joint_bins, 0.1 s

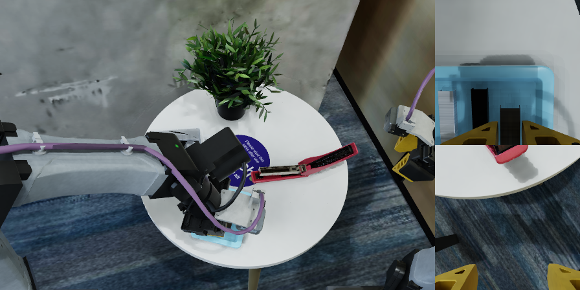R joints -28 90 60 -65 -27 -99, 254 -358 88, 15 44 -89, 94 -34 0, 42. L joints -61 100 59 -33 11 44, 149 -19 36, -3 -35 -94, -96 26 -7, 11. Camera -116 3 718, 54 -2 -84, -1 -100 1

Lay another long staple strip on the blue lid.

128 128 128 128 128 128 116 128 128 127 130 128 128 15
